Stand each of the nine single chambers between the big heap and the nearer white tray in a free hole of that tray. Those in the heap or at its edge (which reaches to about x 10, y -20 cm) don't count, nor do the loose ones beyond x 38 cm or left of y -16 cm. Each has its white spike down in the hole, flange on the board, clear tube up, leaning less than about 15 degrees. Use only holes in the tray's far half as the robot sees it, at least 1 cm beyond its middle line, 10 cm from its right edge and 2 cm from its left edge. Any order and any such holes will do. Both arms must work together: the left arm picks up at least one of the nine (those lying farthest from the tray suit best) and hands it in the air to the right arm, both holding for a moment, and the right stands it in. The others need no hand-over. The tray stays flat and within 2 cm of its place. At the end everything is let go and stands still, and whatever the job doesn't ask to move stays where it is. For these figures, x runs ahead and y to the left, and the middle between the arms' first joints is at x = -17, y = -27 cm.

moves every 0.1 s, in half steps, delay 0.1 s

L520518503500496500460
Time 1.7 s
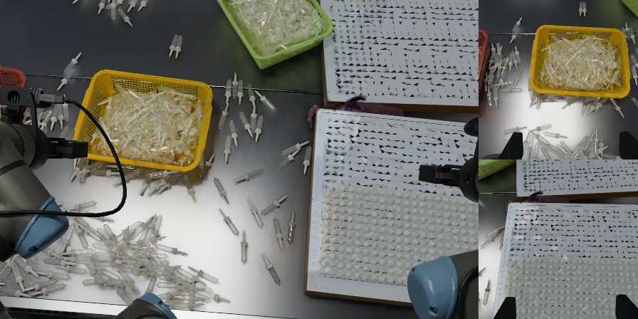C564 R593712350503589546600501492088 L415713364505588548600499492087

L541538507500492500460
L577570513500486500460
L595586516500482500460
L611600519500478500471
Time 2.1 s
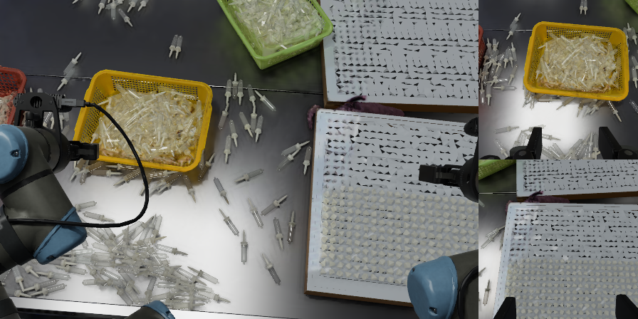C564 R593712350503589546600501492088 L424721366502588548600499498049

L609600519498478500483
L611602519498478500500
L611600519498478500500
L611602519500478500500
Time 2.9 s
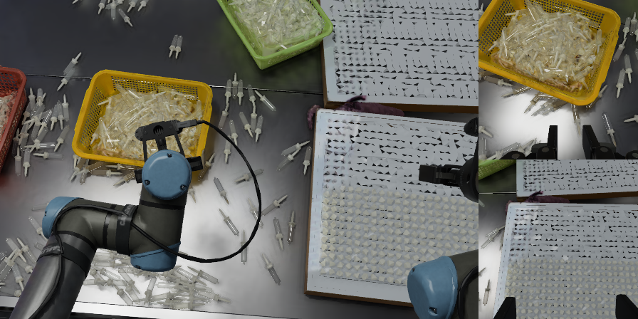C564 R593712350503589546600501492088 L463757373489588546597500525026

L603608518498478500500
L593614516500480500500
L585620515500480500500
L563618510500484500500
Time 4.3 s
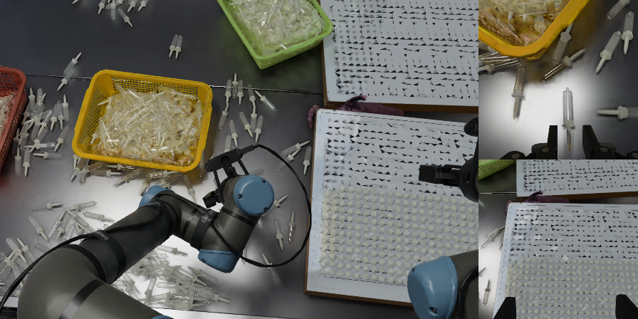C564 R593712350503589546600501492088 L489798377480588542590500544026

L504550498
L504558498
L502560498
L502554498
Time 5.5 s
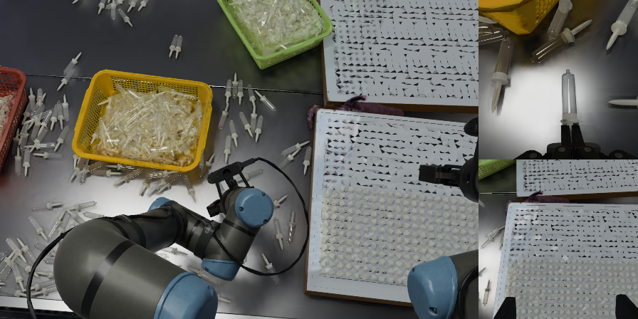C564 R593712350503589546600501492088 L490814377480588542590500544004

R486512507494510506460 L500476498500500500495
R471522514491518511460 L500452498
R446542527481534521460 L502428500500524500495
R432550534478542525466 L504428504500550500495
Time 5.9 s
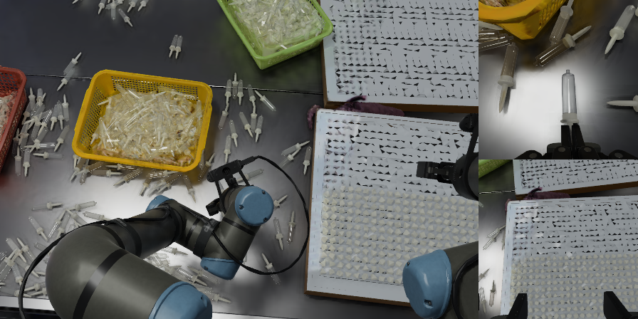C564 R590715351502591542599505484062 L490809376480588542590500543004

R420560539474550530482 L504434502500576500495
R420560539474550530490 L506440502500582500495
R420560539474550530500 L508444501500584500495
R420560541474550530500 L510444503502584500495
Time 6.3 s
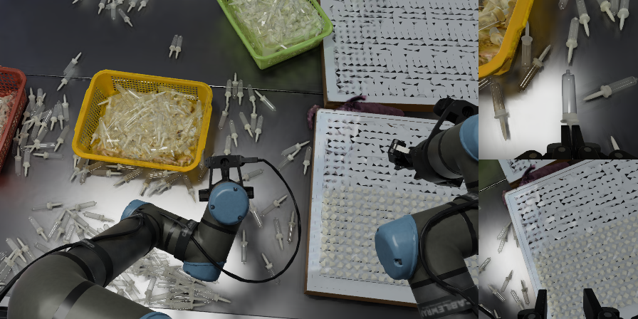C564 R576726358496596527587517454036 L491798377500589546600500500004

R418560539474550530500 L514448503502584498495
R418558539474550530500 L516450503500584500495
R418558539474550532500 L524450504500584500495
R420558541476550530500 L529450508502584500495
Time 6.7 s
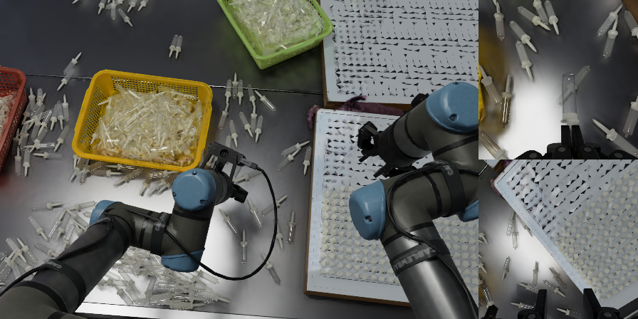C564 R562737365484598514564521426036 L493789377524589540586500449004

R420560541474550530500 L535456510502584498495
R420562539474550530500 L539460510500584500495
R418562535474550530500 L545468511500584500495
R420562533474550530500 L547476511500586500495
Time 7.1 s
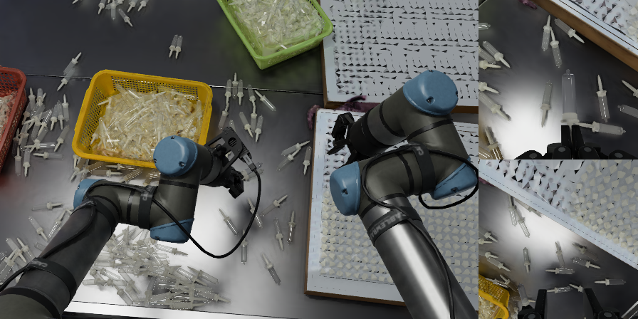C564 R547748372469595506534517408036 L499781378541589522548500412004

R418564529474550530500 L545486511500576498495
R416564527474550532500 L541490509500568498495
R421562521479538523500 L530496506502548500495
R427556517485526517500 L522498507502536500495
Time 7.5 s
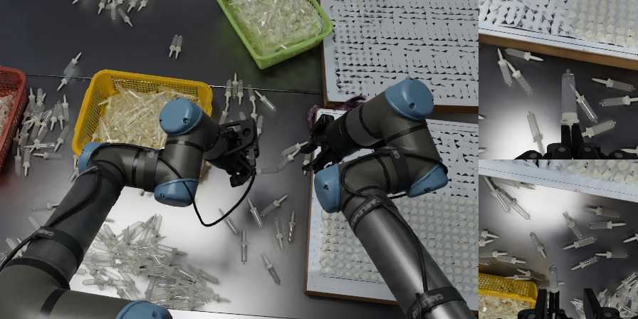C564 R533759378453588504501505400036 L507779380547588501504499400004

R444544508492512506500 L510500503500516500495
R460532505496506502500 L506500502500508500495
R482516501
R492508501
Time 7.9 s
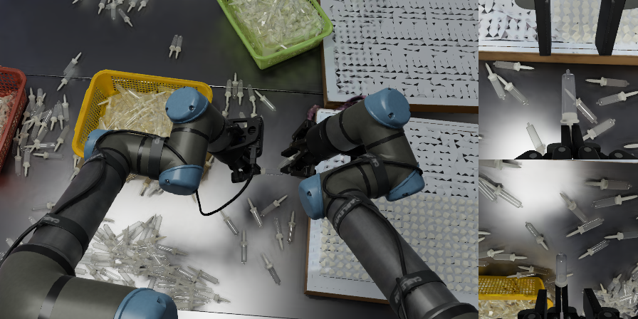C564 R523766379449586504492500400036 L509779380547588496492500400004

hold
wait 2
R488512501
R478522503
R474538504
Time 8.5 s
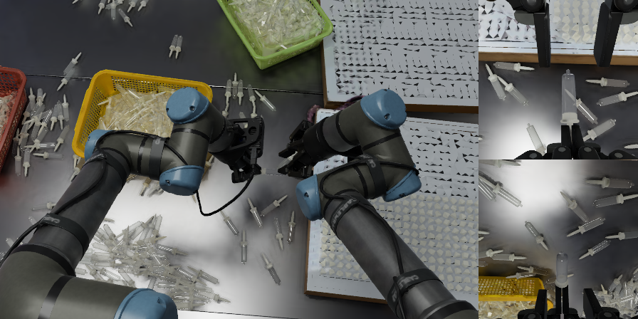C564 R522768380449586504492500400036 L509779380547588496492500400004

R476546504
R484546501
R490542501
R498532500
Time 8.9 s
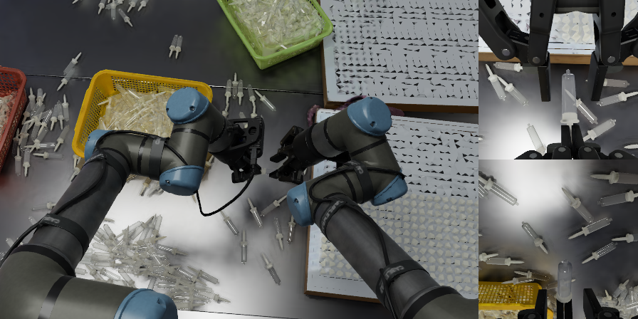C564 R518775380449586504493500400036 L509779380547588496492500400004

R498526500
R500514500500500500464
R500508500500500500464
R500502500500500500465
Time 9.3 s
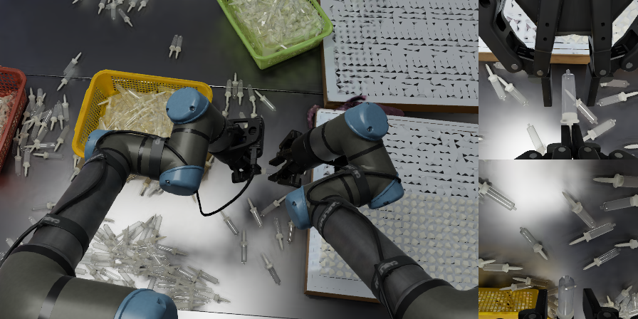C564 R518779380449586504493500400027 L509779380547588496492500400004

R500500500500500500481
R500500500500500500488
R500500500500500500488
R500500500500500500488
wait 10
L498500500500500500525
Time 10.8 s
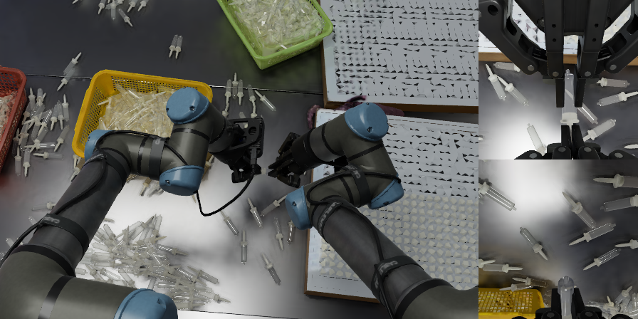C564 R518779380449586504493500400012 L509779380547588496492500400004

L498500500500500500525
L478480501500500500525
L460460505500500500513
R523500515500500494490 L422430507500500496500
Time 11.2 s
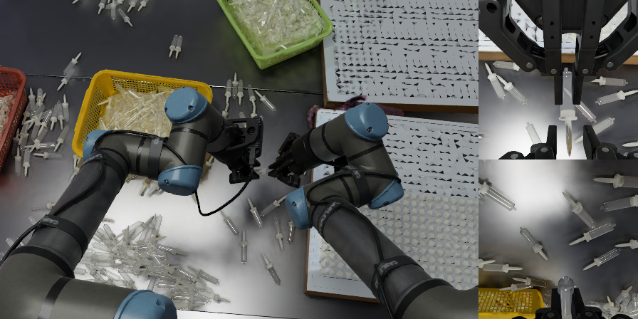C564 R518779380449586504493500400012 L507777380546588496492500400029

R544500529499500490490 L400418506499500492500
R579500551495502460490 L376414504499498488500
R594502558494502436490 L372422500499500488500
R606500565493502416490 L364436497501500488500
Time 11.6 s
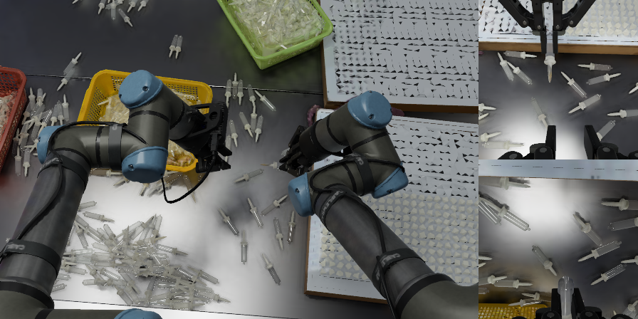C564 R527780386462592503492499400012 L489764380551586495492499400029

R604502566493500416490 L359444495501500488500
R604500566491502416490 L357454491501498488500
R604498566491502416490 L357458491499500486500
R604500566493502414490 L355460489499500488500
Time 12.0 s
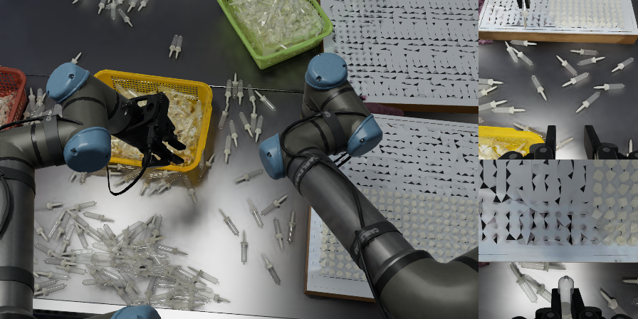C564 R546780397514599498491499400012 L464754379557582495492500400029

R602502566493500414490 L355460489499500488500
R600512564493500416490 L355462489499500488500
R598520564493502416490 L355462489499500486500
R584534555493502424490 L355462489499500488500
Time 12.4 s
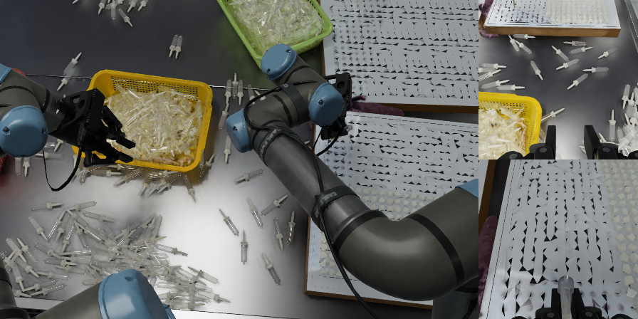C564 R565781409563577493489499401012 L438747377564577495492500400029

R571542548494502430490 L353462487499500488500
R548542531495500458490 L367468490499500490500
R533538522499500478490 L379472492499500490500
R517520509 L415480493500500494500
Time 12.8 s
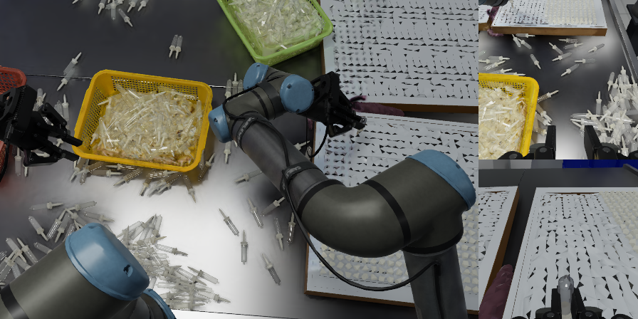C564 R577788417587549490489500401012 L413740374570572494492500400029

R508510503 L435484494500500494500
L470494498
L484498501
hold
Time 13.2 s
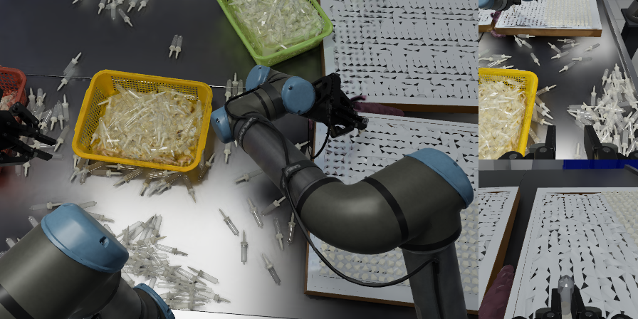C564 R578790418587548490489500401012 L403737373572569494492500400029

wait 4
R502506502
R502510502
R502516502
R500516500
R502518500
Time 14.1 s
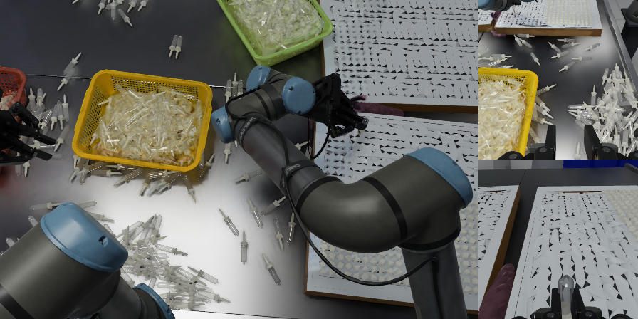C564 R579791418587548490488500401012 L403737374572569494492500400029

R500518500
R500520498
R500522498
R500524498
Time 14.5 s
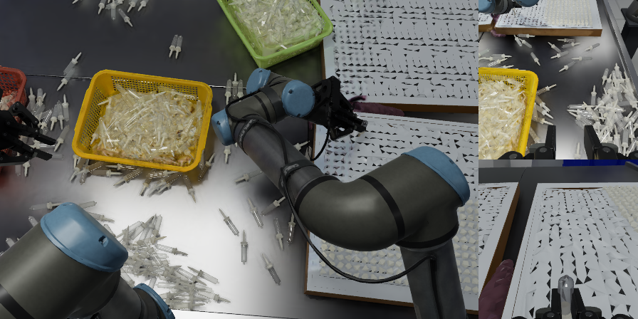C564 R579794418587548490488500401012 L403737374572569494492500400029

R500524500
R500522498
R500520498
R500514498498500500515
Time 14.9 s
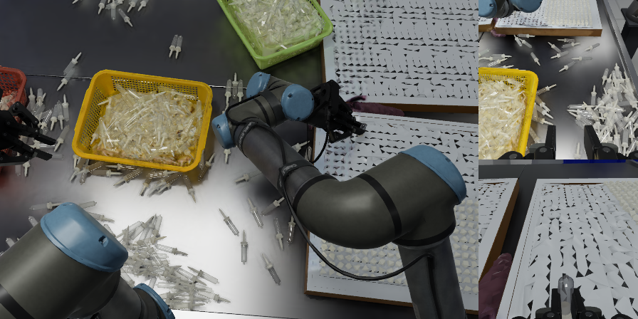C564 R579798418587548490488500401012 L403737374572569494492500400029

R500510500498500500515
R500504500500500500515
R500502500500500500506
hold
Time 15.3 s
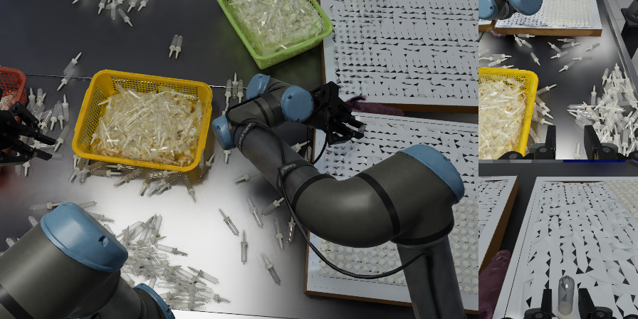C564 R579800418587548490488500401027 L403737374572569494492500400029

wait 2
R480484497
R462466496
R428446472511508515500
R411440450520516529500
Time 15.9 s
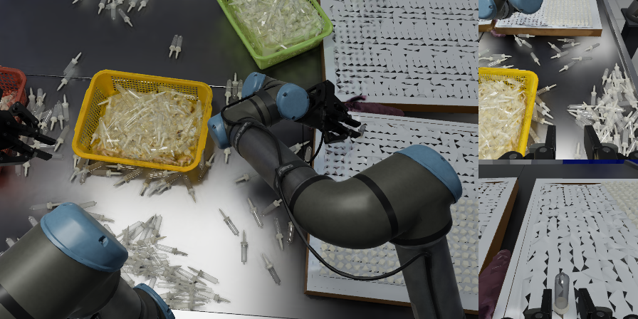C564 R575796417587548489488500401027 L403737374572569494492500400029

R407454416531524542506
R418472401531526544506
R431490388533528546506
R433496386531528546500
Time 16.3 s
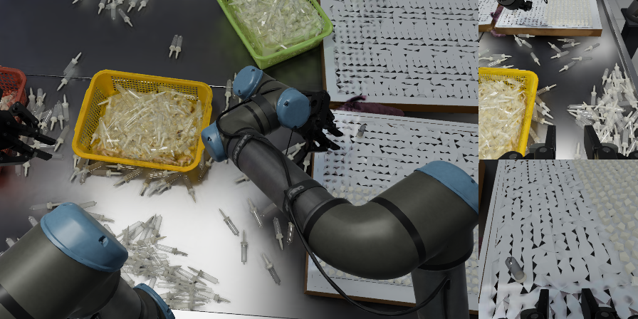C564 R559789403571570488472512405033 L403737374572569494492500400029

R437500384533528546500
R437500384533526548500
R436500382533528548500
R434500382531528548500
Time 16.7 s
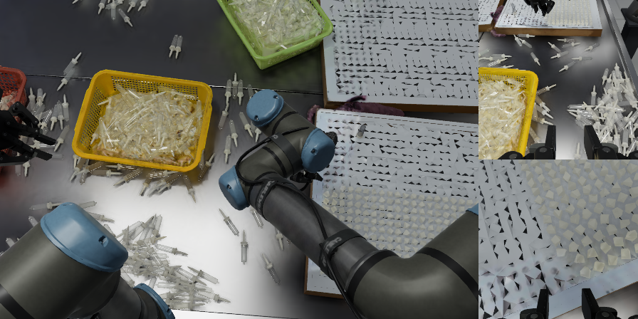C564 R548789382545589494452519415033 L403737374572569494492500400029

R435500384531528546500
R437500384533526546500
R437500386533526546500
R437500384533528548500
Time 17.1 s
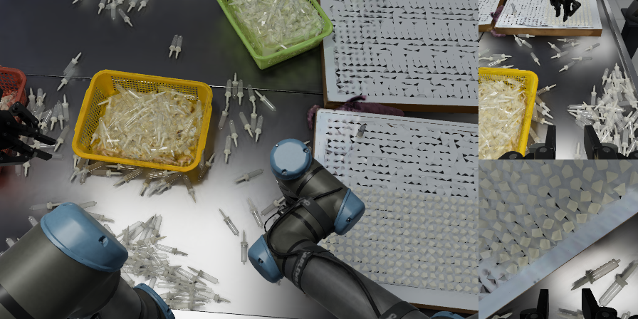C564 R536790361518598508432518429033 L403737374572569494492500400029

R437510386531528548500
R439518384531528548500
R446530401529524542500
R453536415526522538500
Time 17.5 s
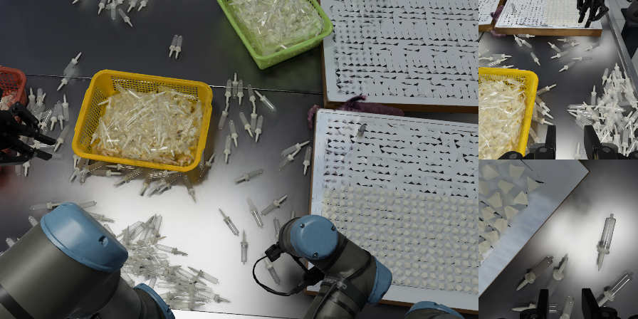C564 R525792340491596527417508445033 L403737374572569494492500400029

R468538444518516525500
R479532459511510517500
R491516485504504506500
R498508492
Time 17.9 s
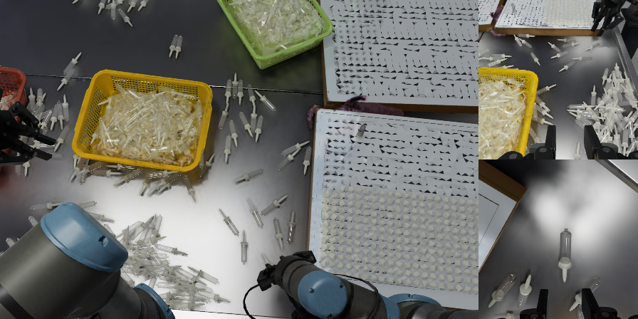C564 R519798330480590538412500453033 L403737374572569494492500400029

hold
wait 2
R500514502
R498528502
R498550504
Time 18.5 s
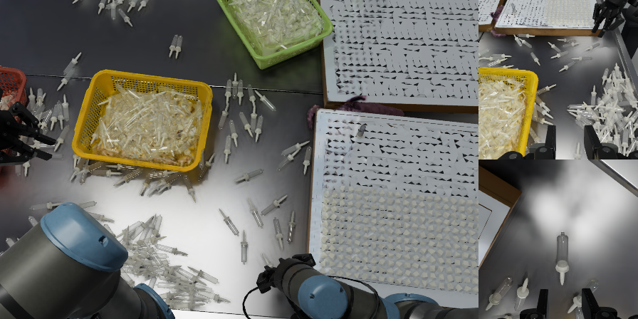C564 R519799329479590539412500453033 L403737374572569494492500400029

R498560502
R500562502
R500554500
R500540500
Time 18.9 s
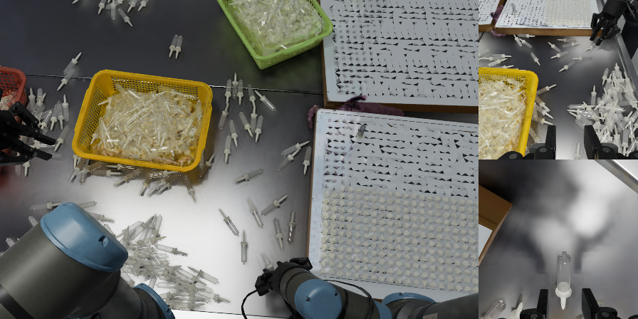C564 R518809330479590539412500453033 L403737374572569494492500400029

R502532500
R502516500500500500467
R502510500500500500467
R500502500500500500468
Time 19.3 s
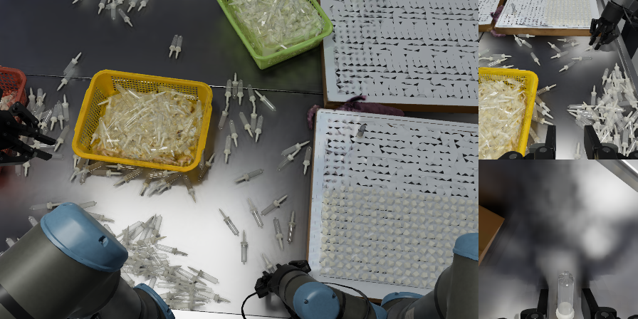C564 R518814330480590539412500453024 L403737374572569494492500400029

R500502500500500500485
R502500500500500498488
R502500500500500500488
R502474500498498496488
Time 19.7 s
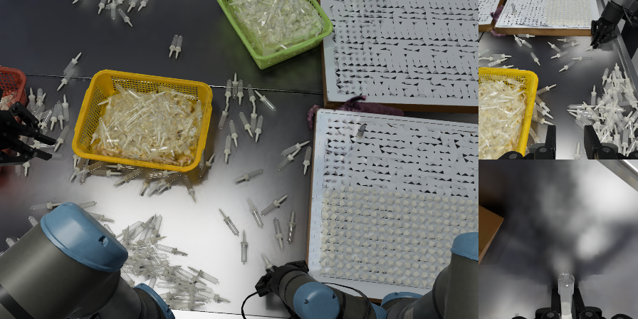C564 R518814330480590539412500453012 L403737374572569494492500400029

R500446500496498496490
R502410506487490481490
R506430506487490481490
R511410513478482469490
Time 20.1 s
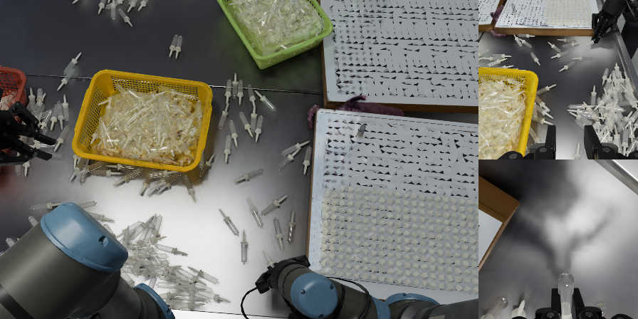C564 R519805330485593534413504450012 L403737374572569494492500400029

R532414534474480464490
R546390563467474454490
R570434588467474452490
R576458599467474452490
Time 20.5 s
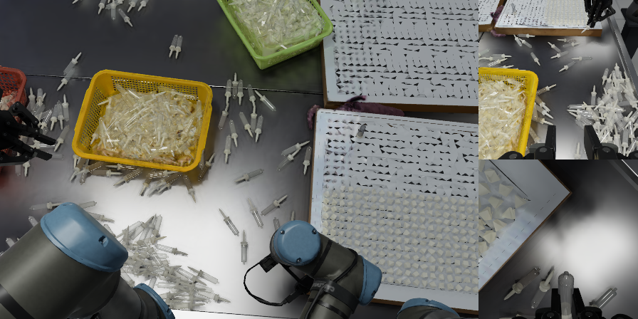C564 R525789338504598517423514438012 L403737374572569494492500400029

R585486607467474452490
R585490609467474452490
R585498609467474452490
R587498611467474450490
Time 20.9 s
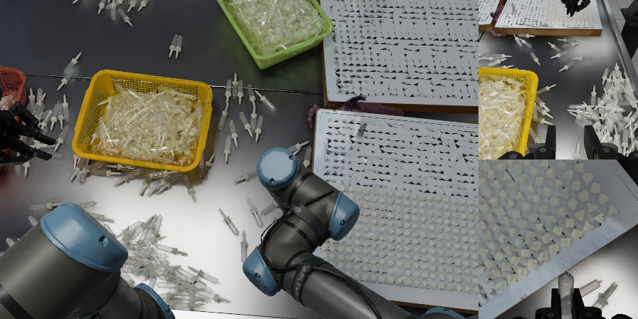C564 R539786357533595500440521423012 L403737374572569494492500400029

R587498611467472450490
R585496611467474452490
R583496611467474452490
R583496611467474452490
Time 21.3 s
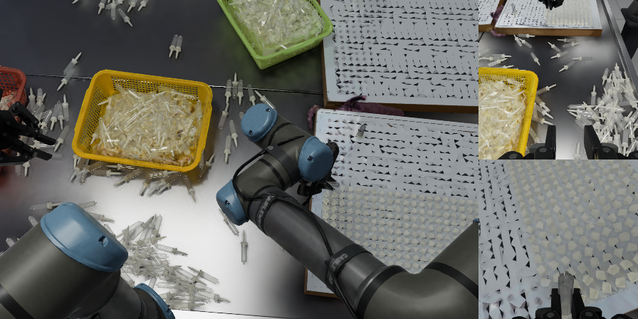C564 R555785377561579489461518410012 L403737374572569494492500400029

R585500611467474452490
R585506611467474452490
R576516599469476456490
R566524588471478460490
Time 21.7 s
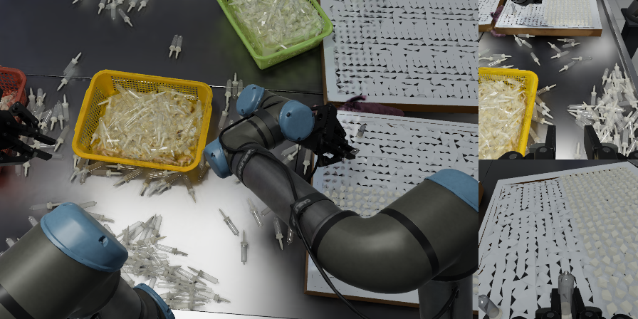C564 R570786397583554488480508402012 L403737374572569494492500400029

R546526561482486475490
R533524542491494487490
R515512517
R507504510
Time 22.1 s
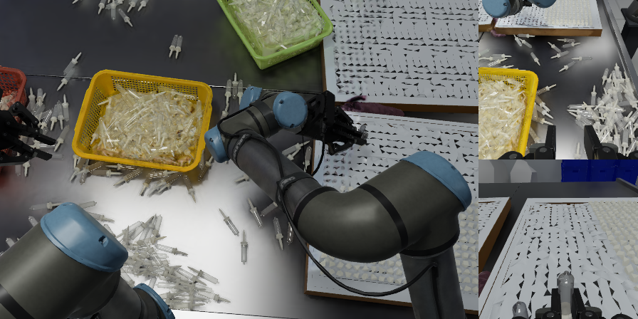C564 R578791407591540490489500401012 L403737374572569494492500400029

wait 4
R502502500
R502508500
R502512498
R500516498
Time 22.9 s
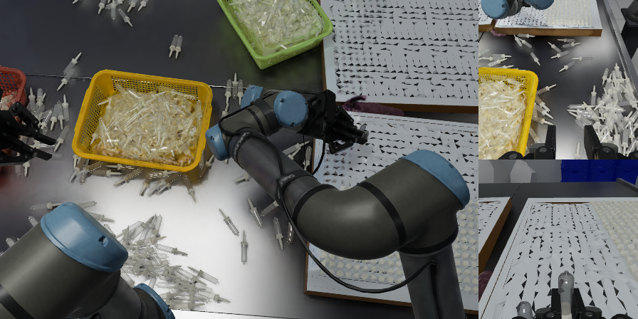C564 R578792408591540490489500401012 L403737374572569494492500400029

R500516498
R500518500
R500520498
R500522500
